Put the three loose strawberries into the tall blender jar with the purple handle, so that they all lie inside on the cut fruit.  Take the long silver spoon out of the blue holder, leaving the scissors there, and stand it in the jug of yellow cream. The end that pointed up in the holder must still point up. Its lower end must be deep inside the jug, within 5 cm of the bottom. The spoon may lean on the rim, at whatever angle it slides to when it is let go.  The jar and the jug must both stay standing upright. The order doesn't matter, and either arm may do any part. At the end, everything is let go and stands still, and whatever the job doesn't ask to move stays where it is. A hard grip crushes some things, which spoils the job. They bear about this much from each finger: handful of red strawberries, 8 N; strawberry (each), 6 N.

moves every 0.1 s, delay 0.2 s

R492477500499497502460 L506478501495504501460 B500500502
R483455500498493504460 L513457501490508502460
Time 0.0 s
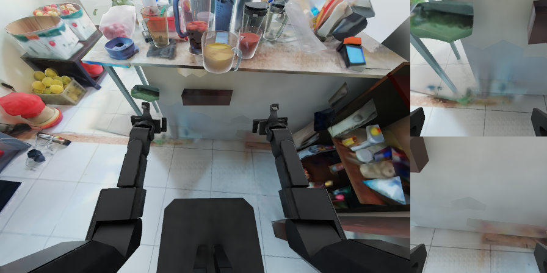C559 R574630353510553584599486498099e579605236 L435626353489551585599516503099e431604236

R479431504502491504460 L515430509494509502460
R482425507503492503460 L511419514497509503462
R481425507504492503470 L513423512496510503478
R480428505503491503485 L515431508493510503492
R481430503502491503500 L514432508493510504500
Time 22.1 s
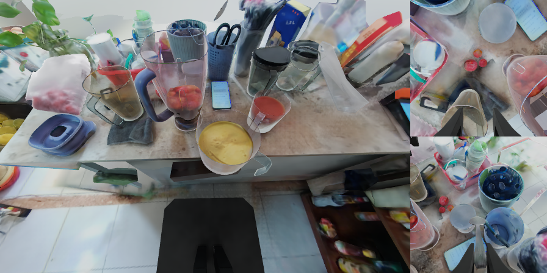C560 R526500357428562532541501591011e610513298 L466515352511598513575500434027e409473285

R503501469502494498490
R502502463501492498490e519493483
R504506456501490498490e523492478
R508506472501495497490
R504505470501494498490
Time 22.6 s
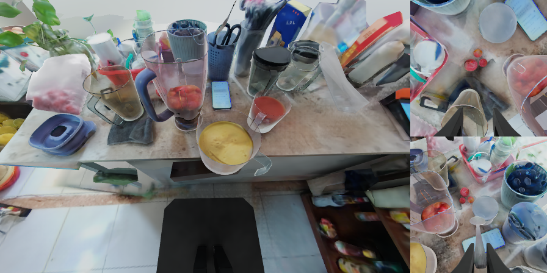C560 R529503342428565524532500595011e619510291 L466515352511598513575500434027e409473285

R502507463501491498490
R504511456501489498490e519495479
R505509470500493499490e515491482
R506513472499495496490
R503508465500492498490
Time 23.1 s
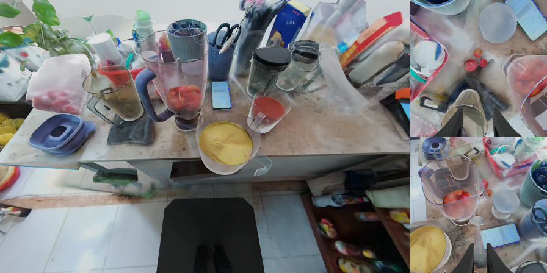C560 R531507328427567516520499598011e625509284 L466515352511598513575500434027e409473285

R504511457501489498490
R504509470500493498490
R504510470500494498490e511495484
R504511464500491499490e512495482
R507515460500491497490
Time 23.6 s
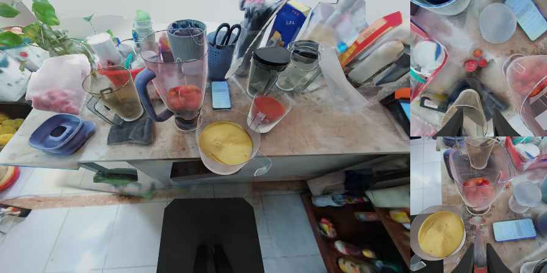C560 R531510315427568507508499600011e630508278 L466515352511598513575500434027e409473285

R503508469500493498490
R502508473500494499490
R503508475499495499490
R504507476499495499490
R503507479500495499490
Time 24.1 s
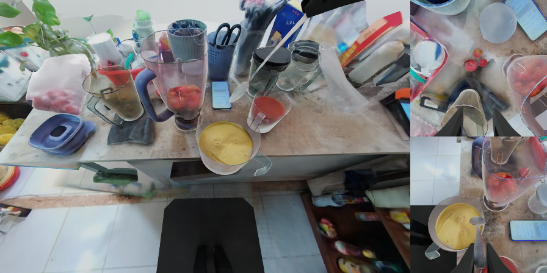C560 R533514302428570499498499600011e634507273 L466515352511598513575500434027e409473285

R502507482499496499490e505495490
R502506484499497499490e505493490
R503506487
R502502487500497500490
R503502487500497499490
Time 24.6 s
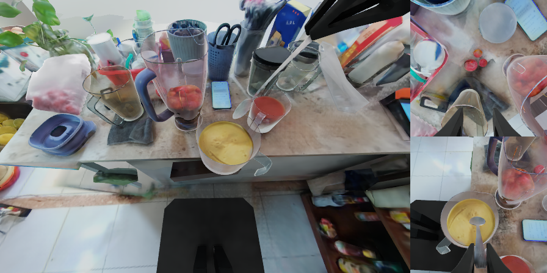C560 R534517297429571495493501600011e635507270 L466515352511598513575500434027e409473285

R502502487
R502502489500498500490
R502501491
R502501494e503496494
R502501495e502496495
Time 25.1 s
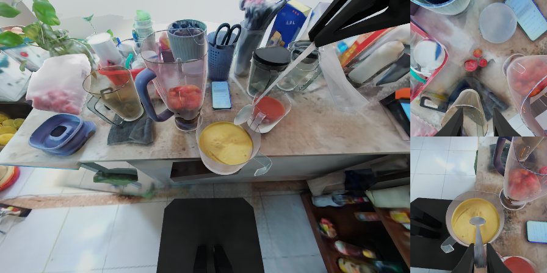C560 R534517294430571493490500599011e636506269 L466515352511598513575500434027e409473285

R503500495
R501499496
R500500497
hold
hold
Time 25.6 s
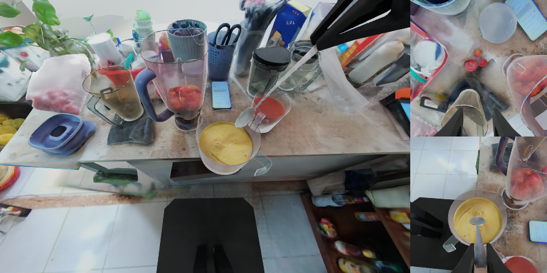C560 R535518293430571492489501599011e637506268 L466515352511598513575500434027e409473285

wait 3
R500515500
R500530500
R502539500
R501541498497500499490
R501539499
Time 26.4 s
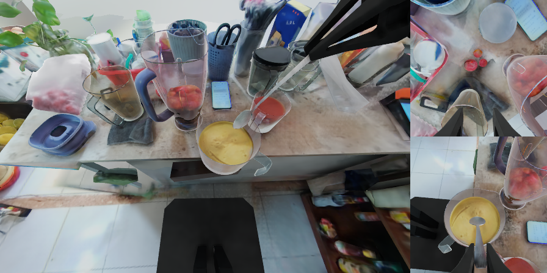C560 R535525293429571493489499599011e637508267 L466515352511598513575500434027e409473285

R501538498
R500534498
R500529498
R500525498
R501521498
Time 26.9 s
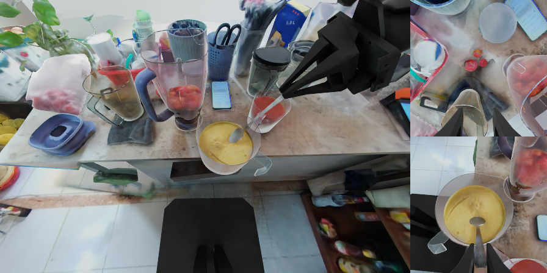C560 R535540293429570493489499599011e638515266 L466515352511598513575500434027e409473285

R500518498
R501513498e500510500
R500511499
R499510500
R499510500
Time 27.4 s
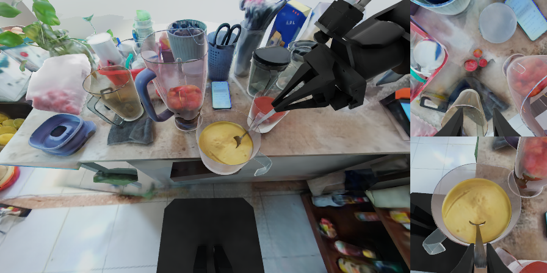C560 R535547293430570492490501599011e639518266 L466515352511598513575500434027e409473285

R499510500
R499510500
R499509500
R499507500
R500505500
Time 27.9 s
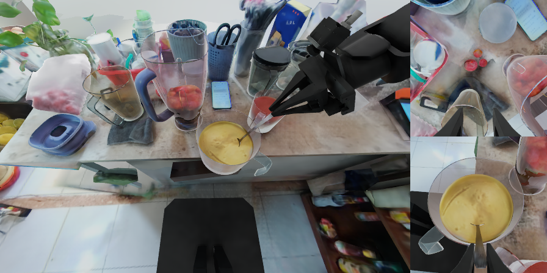C560 R535550293430571493490500599011e639520266 L466515352511598513575500434027e409473285

R500504500499500500520
R500504501499500500520
R500504501499500500517
R500504501
R499503501
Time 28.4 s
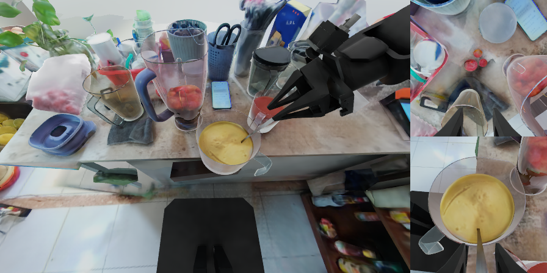C560 R535550292430571492489500599029e639520266 L466515352511598513575500434027e409473285

R499502501
hold
hold
hold
hold
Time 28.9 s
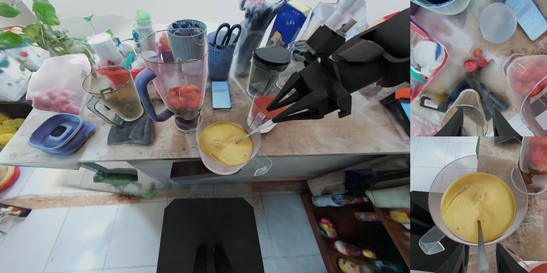C560 R535551292430571492489501599029e639521266 L466515352511598513575500434027e409473285

hold
hold
hold
hold
hold
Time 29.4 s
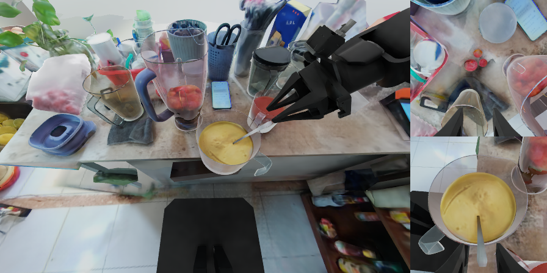C560 R535551292430571492489501599029e639520265 L466515352511598513575500434027e409474286

hold
R506494501 L498515500500505501528
R512488502 L496530500499509501528
R515482503 L491544499497510501518
R512485506502502499500 L490535498496506501500e498503501
R513481505503501500500 L491531498497506501500e501498500
R515475503 L491528500499508503500
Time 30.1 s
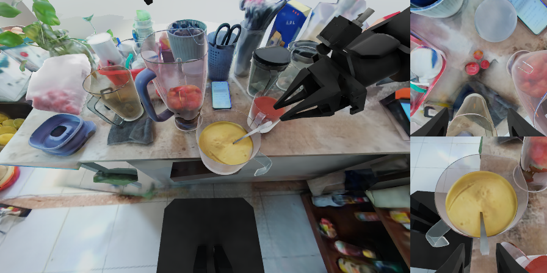C560 R539548293430571491489502599029e640518263 L466528352513599509566498425054e408477287

R521470506502502500500 L493531500499510501500
R514479506 L494526500498506500500
R513479505 L491532500496504500500e502505505
R516474502 L489533502498507500500e503505505
R521467505503501500500 L486539502498508503500
